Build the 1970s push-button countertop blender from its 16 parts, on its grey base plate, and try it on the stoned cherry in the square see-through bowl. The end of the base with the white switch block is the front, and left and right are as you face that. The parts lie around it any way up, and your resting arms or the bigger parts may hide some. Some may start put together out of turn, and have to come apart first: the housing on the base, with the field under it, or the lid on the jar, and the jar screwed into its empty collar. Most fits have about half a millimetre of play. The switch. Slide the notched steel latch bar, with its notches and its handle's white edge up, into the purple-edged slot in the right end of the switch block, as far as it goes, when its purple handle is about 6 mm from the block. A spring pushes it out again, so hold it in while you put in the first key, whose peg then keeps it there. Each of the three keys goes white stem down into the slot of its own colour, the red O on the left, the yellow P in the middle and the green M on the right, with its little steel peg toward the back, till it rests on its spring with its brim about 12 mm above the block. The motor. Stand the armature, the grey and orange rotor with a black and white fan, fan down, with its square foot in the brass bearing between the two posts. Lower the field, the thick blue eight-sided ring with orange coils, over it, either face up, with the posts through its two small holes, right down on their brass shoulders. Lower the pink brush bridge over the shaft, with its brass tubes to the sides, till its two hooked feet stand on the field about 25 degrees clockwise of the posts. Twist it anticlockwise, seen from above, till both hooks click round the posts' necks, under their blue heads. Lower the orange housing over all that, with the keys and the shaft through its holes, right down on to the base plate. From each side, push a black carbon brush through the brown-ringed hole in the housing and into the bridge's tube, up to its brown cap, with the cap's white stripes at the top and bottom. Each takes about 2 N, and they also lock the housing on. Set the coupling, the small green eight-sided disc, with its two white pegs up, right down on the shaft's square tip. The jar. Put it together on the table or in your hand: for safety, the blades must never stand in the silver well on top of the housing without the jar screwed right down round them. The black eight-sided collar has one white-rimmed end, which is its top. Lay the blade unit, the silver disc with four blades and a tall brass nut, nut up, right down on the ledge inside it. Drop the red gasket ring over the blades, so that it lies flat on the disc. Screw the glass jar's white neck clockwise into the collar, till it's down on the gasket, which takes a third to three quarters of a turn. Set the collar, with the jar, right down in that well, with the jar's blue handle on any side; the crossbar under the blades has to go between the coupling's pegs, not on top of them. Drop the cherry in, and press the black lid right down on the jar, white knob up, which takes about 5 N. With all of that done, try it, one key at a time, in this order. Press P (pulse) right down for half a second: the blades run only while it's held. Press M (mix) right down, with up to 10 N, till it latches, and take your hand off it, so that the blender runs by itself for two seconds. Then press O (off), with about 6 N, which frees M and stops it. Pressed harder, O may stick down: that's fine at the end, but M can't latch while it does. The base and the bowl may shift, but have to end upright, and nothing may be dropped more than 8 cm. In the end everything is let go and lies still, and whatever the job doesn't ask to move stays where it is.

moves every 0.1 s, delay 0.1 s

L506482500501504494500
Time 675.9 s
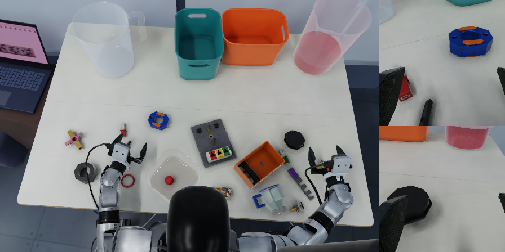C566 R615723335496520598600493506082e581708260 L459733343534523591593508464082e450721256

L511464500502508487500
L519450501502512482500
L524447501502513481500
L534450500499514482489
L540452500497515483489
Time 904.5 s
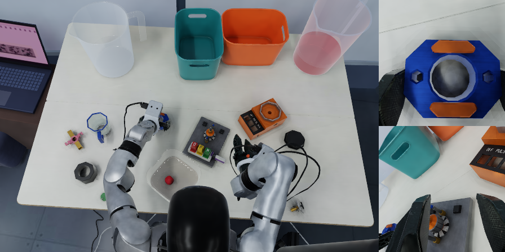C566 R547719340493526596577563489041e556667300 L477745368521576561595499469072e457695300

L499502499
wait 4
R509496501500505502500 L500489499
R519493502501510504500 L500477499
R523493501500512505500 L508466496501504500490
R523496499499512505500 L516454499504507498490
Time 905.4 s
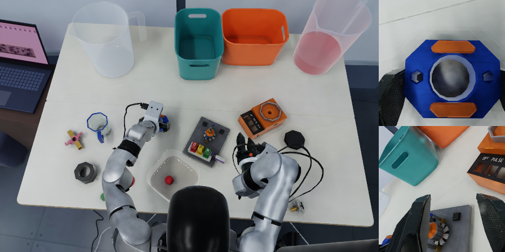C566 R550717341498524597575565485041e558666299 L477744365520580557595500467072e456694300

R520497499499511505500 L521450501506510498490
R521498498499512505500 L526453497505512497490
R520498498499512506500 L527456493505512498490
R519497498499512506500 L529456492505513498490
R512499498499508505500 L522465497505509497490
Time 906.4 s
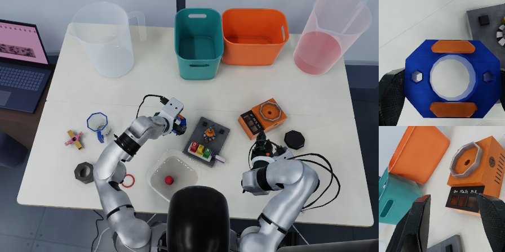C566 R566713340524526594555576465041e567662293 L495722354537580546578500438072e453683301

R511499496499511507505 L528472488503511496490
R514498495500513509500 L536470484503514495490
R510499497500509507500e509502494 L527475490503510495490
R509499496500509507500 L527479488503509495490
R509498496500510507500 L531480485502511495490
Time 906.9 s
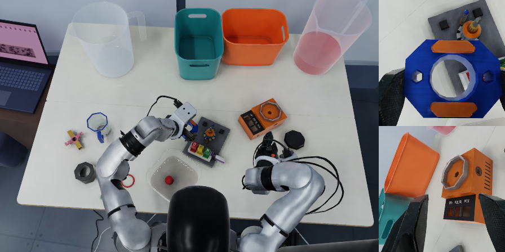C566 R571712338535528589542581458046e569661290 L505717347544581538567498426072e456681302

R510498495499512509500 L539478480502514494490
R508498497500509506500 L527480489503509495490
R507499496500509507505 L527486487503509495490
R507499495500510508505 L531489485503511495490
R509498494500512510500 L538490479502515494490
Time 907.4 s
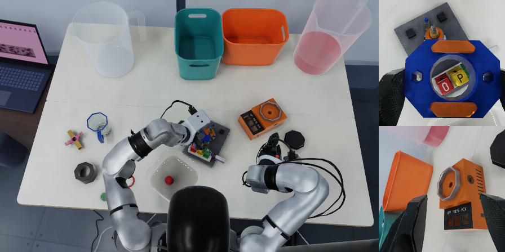C566 R575711336544532584528584453049e572661288 L516715338551581529554496416072e460681304

R505498497500509507500 L527489487502509494490
R505499496499509508500 L525494489503509495490
R505499495499510509500 L529498487503510495490
R506498494500512510500 L535503482503514494490
R504500495500509507500 L524500489503509495490
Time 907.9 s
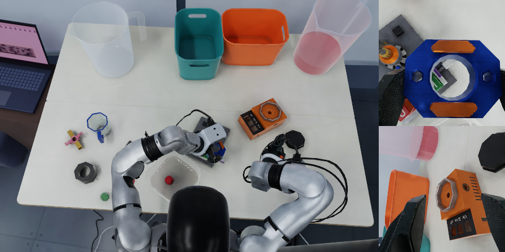C566 R578710334552537577511586450050e573659286 L528717328557580517537493407072e465683305

R503500495500509508505 L523503491504508495490
R503499495500510509505 L527507489504510495490
R504498494500512510500 L532512485504513495490
R502499496500509508500 L522505493504508495490
R502499495500509508500 L521508494504508495490
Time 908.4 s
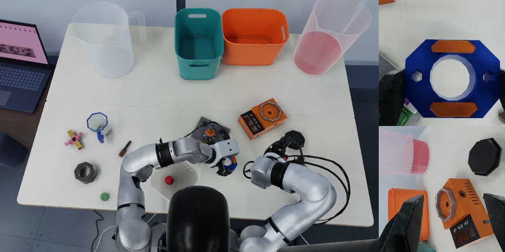C566 R580710331559543568495586450054e574658284 L538725320561579507520493402072e471687305

R502499495500511509500 L523513493504509495490
R502499493500513511500 L528518489504511495490
R502499492500515513500 L526521492505511496490
R501498492500515513500 L524521495505510497490
R500499494500512511500 L518514499504507496490
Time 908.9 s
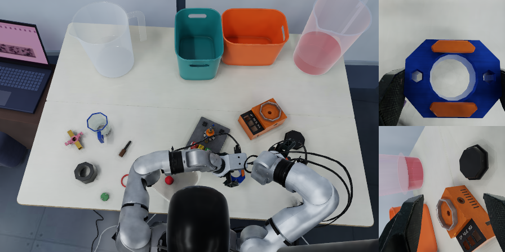C566 R582709328564551558475585453054e574656282 L546736313562579499504496400072e477692304

R500500492499513512506 L513512501504504496490
R499499491500515513506 L511511502503503496490
R498499494500512511500 L510505502502502496490
R498500493500513511500 L509502504502501496490
R498499492499515513500 L507502504502500496490
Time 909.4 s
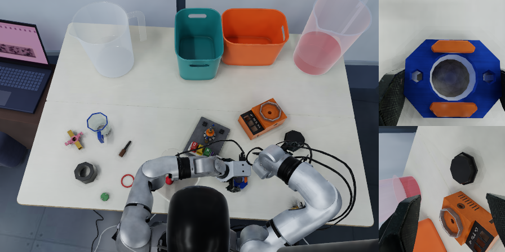C566 R583708325565561546454579460059e574655280 L549744311561579497497498400072e481695302

R497498490499519515500 L506502504502500496490
R496499490499519516500 L505502503501500496490
R497500493499513511500 L503501503
R496500494499512510505 L502501502
R495500493499514511505
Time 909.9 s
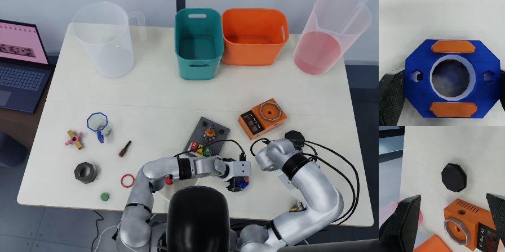C566 R582708321562572530433569473060e574653279 L551745312564577496496499400072e481696302

R495499495499512510500
R493499495499513511500e502502500
R493499495499514512500e502503500
R492499496500512511500
R494499498500506507500
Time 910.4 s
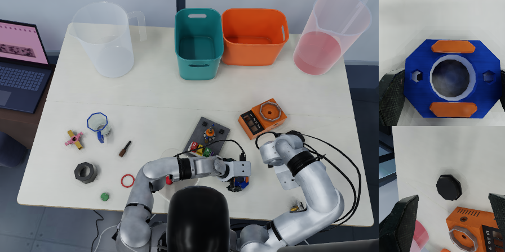C566 R581707318556581517419558488064e575653279 L551745312564577496496499400072e481696302

R495499500500502503500
R497499501
R497499501
R496499501
R497499501
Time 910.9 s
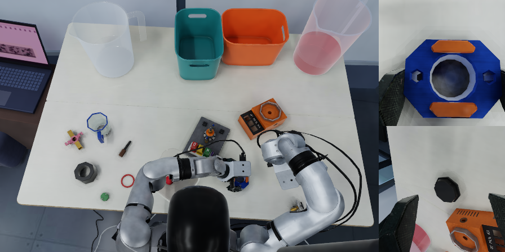C566 R581707317554582515418556489064e575653279 L551745312564577496496499400072e481696302

R498499501
hold
hold
R497500498500507505500
R495499495499513510500
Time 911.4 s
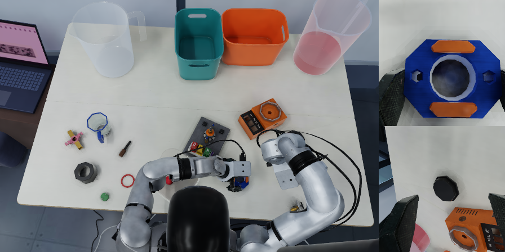C566 R580707318553583516417555490064e574653279 L551745312564577496496499400072e481696302

R494500493498518513505
R493500492497519514505
R493501492497520514505
R492501492497520514500
R492502493497520514500
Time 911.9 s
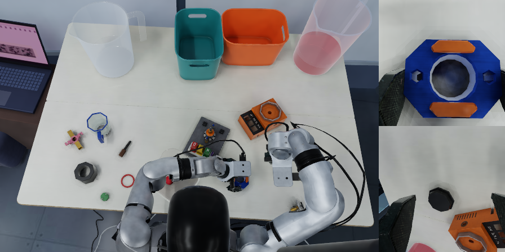C566 R577707315539592502408539512069e574652278 L551745312564577496496499400072e481696302

R491501494497520514500e504506500
R491501495497520514500e506507500
R489502496497520514500
R489501497497520514505
R491503496496520514505
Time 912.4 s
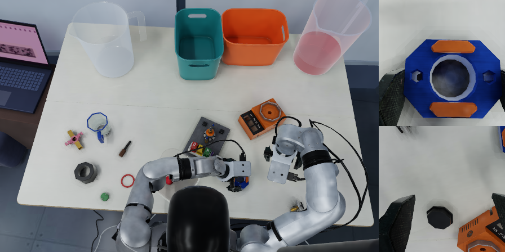C566 R572707313517598490410519540072e575654278 L551745312564577496496499400072e481696302

R491504496495520514505
R491505497495520514500
R491505497496521514500e509512497
R491506498496521514500e511513496
R489505499496520514505
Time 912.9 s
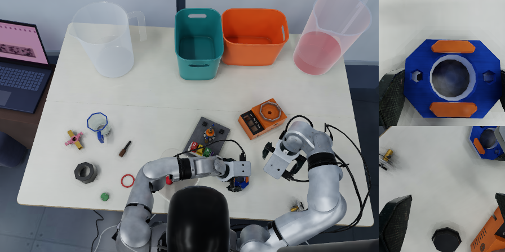C566 R569709312495598483422507563076e577656278 L551745312564577496496499400072e481696302

R487504501496519513505
R489506500496520513500
R490508500495520514500
R491511500495519514500
R491511501495520514500
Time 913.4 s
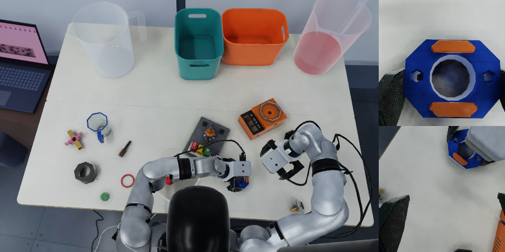C566 R564712312469594482445498584080e580660276 L551745312564577496496499400072e481696302

R493512501495520514500e509514495
R493514501495520514500e509515494
R492514502496519514500
R490512505497519514500
R492518502496519514500
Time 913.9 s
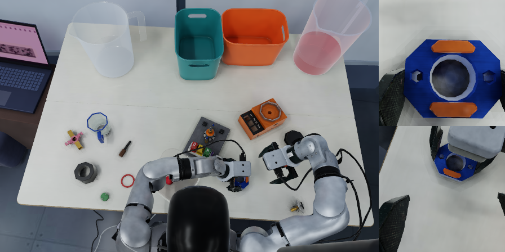C566 R562719312448584488473496596080e583665275 L551745312564577496496499400072e481696302

R494519501496518513500
R496514500497513510500
R496511500498509508500
R498510500499507506500
R498511500499507505500
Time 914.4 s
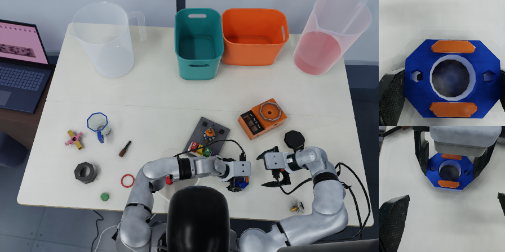C566 R560725312436577495490499600080e584669275 L551745312564577496496499400072e481696302

R498509500500506504500
R498508500499505504500e503508497
R498508499499505504500e503508497
R498506501500505504500
R500504502501504503500
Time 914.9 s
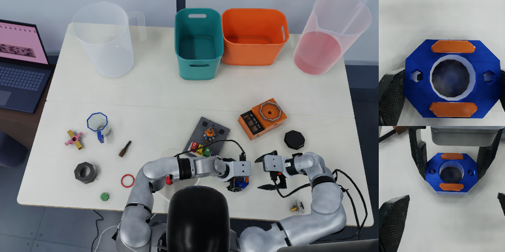C566 R559730311431573498498501600080e584672275 L551745312564577496496499400072e481696302

R501503501500503502500
hold
hold
hold
hold
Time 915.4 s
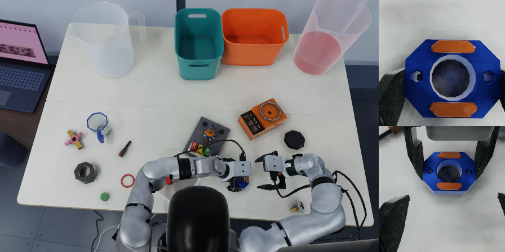C566 R559731312430572499500501600080e584673275 L551745312564577496496499400072e481696301

hold
hold
L501500501500499499514
L501500501500499499510
L501499502500499499507
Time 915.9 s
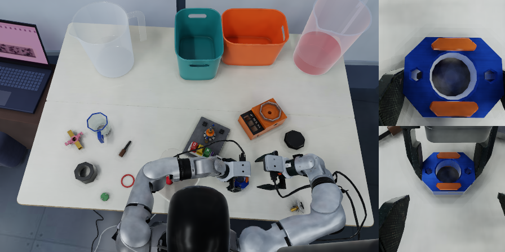C566 R559731312430572500501500600080e585673275 L550747312563578496496498400080e481697301

L503495503
L503495502
L503495502
L503496501
L502498500
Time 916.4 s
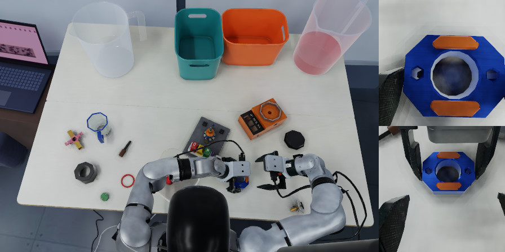C566 R559731312430572500501500600080e585673275 L550746312563577497497499400080e481697301

L497489500
L492481500
L488471499500500500500
L486466500500499500500
L486464508502495500500
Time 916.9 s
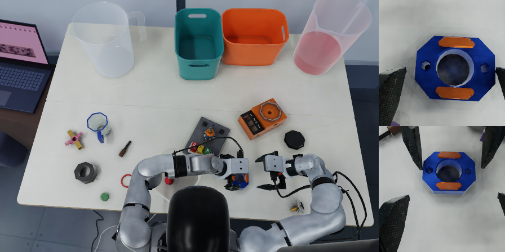C566 R559731312430571500501500600080e585673275 L547738314564577499498500400080e477693303

L487465514504491500500
L489467517504489500500
R494506499 L487468520504488500500
R489512499500501500500 L485468523504487499500
R486517498 L484468526505486499500
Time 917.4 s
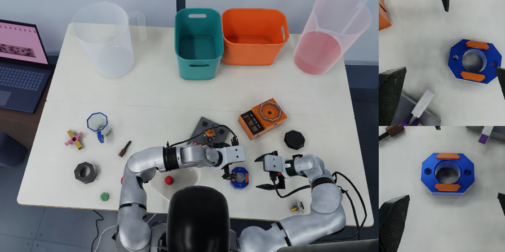C566 R558731313429571502502499600080e584673275 L542725321563576513512507401080e473687305

R491515496 L490479516503491499500
R492516496 L488480516503491498500
R490517496499499498500 L484478521503489498500
R487520495 L481473525504487498500
R489519495 L480473525504486497493e492495499
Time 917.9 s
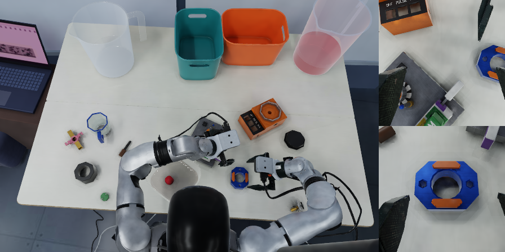C566 R552738313428570504505499600080e584675278 L536713331562573530530513405080e469683305

R490518496499499498500 L475474527503484496493e490496499
R492516496 L475476526503485496500
R493514496 L473478525502485496500
R495513496500498497500 L471478524502485495500
R497512495499497498500 L473478522502485495500
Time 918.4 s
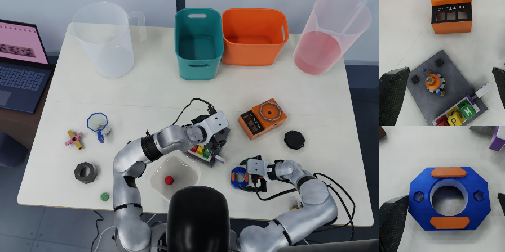C566 R548743313428570505506499600081e582678280 L527704342558568545549514414074e465681305

R498510495499497498500 L471481521501485494493
R498509497500497498500 L468483521500485494493
R498506499 L468484519500486494500
R499505497500498498500 L468486518499486494495
R501503497500498498500 L466488517498485494500
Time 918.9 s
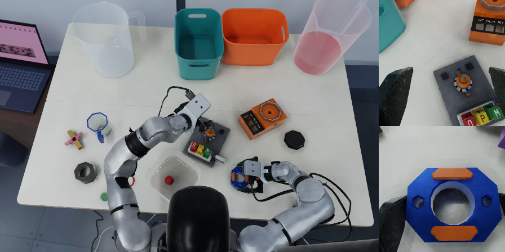C566 R546746313429570504506500600081e582679281 L515696351552562559568511428067e460679304

R501503496500497498500 L467489515498486494500
R502503496500497498475 L465492513498486494500
R501503496500497498475 L462492513498485494500
R501502497499498499485 L464493512498486494500
R501502497499499499485 L464494510497486494493
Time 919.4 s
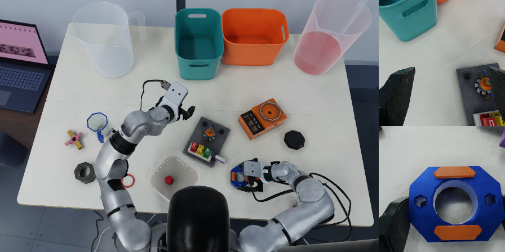C566 R546746313429570504505499600072e582679281 L498691359543559569584502446064e454678302

R501502498499499499485 L461496509496485494493
R501502498 L464496507496486494500
R501502498 L463499505496486495500
R501502498 L460501504495486495500
R501502498 L461502503495487495500
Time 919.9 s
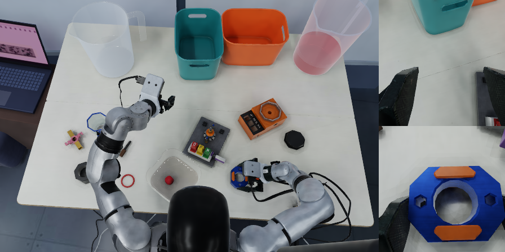C566 R546746313429570504504499600072e582679282 L482689363532559574594493466058e449677299

R501502499 L461503501495487495493
R501501499 L460505499494486495493
R500501499 L462505498495486496500
R500501499 L462507496494487496495
L460509494494486496500
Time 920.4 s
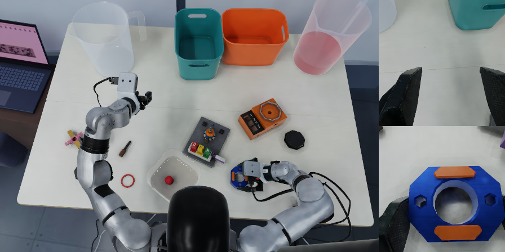C566 R546746313429570503504499600072e582679282 L467691364521563575598486484051e445677296

L460510494494486496500e494504495
L462512491494487497500e495506495
L461513490493487498500
L459513488493486499500
L459515487493486500492
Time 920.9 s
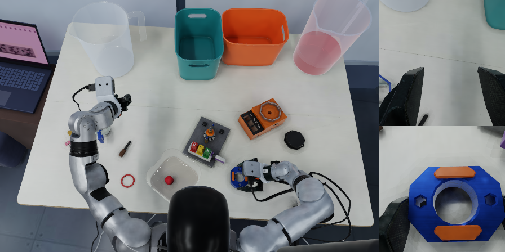C566 R546746313429571503504499600072e582679282 L451696362510569572598480506048e442679294

L461518485494487500492
L463519484494487500495
L476511489496491500500
L478511488497492500500
L474517485496490501500
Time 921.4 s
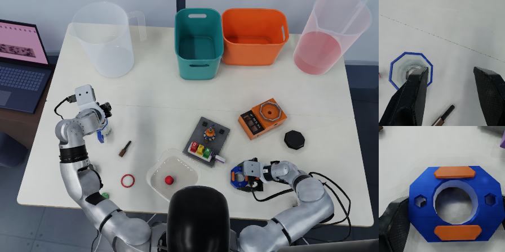C566 R546746313429571503504499600072e582679282 L436703357496575566595482526040e438680290

L468521481495488502500e493514490
L480510489498493501500e498510495
L480512487498493502500
L477518483497491504500
L474525479496489505500
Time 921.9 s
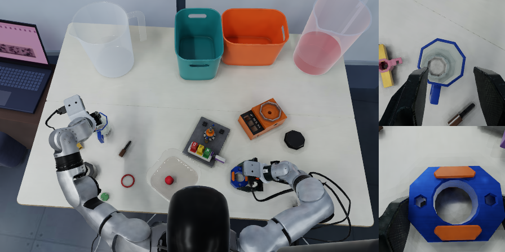C566 R546746313429571503504499600072e582679282 L425712351486579560590485540040e436685286

L485511489500494503500
L486512489500494503500
L483517485499493504500
L484517485499493504500e500518490
L487517488500494505500e502521490
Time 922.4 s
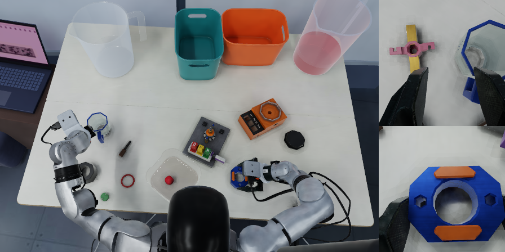C566 R546746313429571503504499600072e582679282 L417722343476580554585491552040e434692280

L486517487500494506500
L485513488500494506500
L490511494501496505500
L491511496501497504500
L492513496500498504500
